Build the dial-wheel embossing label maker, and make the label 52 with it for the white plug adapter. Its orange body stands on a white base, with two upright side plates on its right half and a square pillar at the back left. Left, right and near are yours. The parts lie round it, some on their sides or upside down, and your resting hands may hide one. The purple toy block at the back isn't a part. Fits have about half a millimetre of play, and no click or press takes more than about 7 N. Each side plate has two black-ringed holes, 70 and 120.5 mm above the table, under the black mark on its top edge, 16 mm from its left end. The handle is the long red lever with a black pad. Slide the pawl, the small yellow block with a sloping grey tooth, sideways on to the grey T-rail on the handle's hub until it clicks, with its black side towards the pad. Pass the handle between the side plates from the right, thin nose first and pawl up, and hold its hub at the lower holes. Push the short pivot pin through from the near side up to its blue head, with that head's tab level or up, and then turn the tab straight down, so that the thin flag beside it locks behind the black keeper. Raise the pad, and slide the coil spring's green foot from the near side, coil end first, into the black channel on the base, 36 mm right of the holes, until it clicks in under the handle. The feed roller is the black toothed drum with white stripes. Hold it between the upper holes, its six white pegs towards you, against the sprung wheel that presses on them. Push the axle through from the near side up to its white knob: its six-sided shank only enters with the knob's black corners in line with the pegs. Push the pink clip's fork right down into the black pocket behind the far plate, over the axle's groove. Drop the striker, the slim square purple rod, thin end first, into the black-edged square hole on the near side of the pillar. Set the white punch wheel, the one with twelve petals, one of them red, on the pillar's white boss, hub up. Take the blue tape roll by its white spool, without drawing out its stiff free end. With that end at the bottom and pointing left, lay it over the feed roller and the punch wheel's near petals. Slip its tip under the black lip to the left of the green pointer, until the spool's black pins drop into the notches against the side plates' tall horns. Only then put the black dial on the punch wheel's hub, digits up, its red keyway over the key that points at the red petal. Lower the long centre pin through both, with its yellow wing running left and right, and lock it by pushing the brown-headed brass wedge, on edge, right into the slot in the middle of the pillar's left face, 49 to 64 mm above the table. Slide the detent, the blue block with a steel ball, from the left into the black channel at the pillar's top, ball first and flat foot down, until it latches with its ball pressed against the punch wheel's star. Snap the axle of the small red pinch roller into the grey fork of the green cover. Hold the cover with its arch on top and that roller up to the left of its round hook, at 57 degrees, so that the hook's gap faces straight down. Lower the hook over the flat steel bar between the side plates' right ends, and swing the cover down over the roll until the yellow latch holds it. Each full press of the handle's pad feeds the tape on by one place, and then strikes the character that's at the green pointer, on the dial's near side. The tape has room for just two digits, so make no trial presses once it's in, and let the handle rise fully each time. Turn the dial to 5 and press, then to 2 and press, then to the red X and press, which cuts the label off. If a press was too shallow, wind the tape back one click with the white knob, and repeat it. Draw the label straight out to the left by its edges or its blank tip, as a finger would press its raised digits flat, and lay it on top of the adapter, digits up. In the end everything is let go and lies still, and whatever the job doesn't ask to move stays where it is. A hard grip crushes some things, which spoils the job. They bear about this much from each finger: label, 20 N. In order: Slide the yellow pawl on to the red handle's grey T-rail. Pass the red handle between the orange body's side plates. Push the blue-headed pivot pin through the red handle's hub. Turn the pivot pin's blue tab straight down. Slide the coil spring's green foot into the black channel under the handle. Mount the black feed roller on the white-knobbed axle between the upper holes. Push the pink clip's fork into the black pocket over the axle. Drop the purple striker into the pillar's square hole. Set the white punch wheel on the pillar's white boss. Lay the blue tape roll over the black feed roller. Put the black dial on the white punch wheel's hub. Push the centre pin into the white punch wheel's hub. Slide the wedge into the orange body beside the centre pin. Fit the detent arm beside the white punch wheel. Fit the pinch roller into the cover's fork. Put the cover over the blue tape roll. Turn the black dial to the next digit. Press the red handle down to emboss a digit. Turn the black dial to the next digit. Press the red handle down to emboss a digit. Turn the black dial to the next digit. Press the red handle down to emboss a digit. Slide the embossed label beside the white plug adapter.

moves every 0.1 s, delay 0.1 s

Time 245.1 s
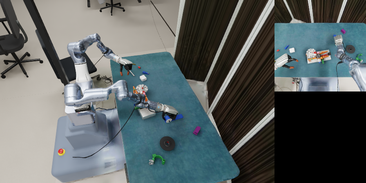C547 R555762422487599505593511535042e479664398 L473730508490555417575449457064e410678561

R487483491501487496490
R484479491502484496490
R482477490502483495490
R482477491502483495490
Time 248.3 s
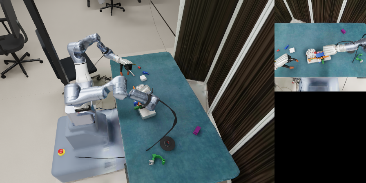C547 R515734442500598479461520590042e478644386 L473730508490555417575449457064e410678561

R501505498
R501502498
R501502498
R500502499
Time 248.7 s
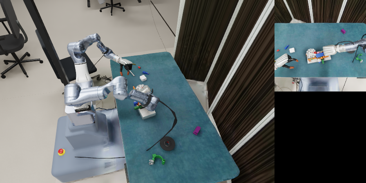C547 R515735441500598479461520590042e478645386 L473730508490555417575449457064e410678561

R500502499
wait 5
R500500500498500499490
R500500500497500499490
R500499500497500499490
R501500499497500498490
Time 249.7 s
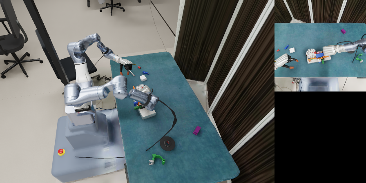C547 R515735441501597476462523590042e478644387 L473730508490555417575449457064e410678561

R499500502
R498500505
R497500507
R498500508
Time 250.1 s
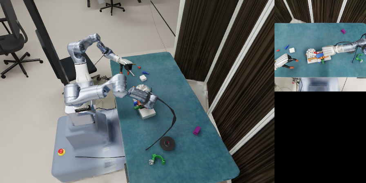C547 R514736442502597474462525589042e478643388 L473730508490555417575449457064e410678561

R498499506
R498500507
R497500508
R497499507
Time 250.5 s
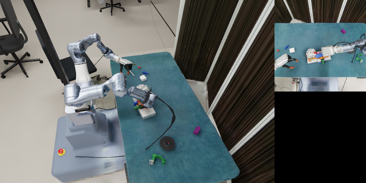C547 R514736444502597474462525589042e478643389 L473730508490555417575449457064e410678561

R497500507
R497501508501500501490
R497500507
R497501507502500501490
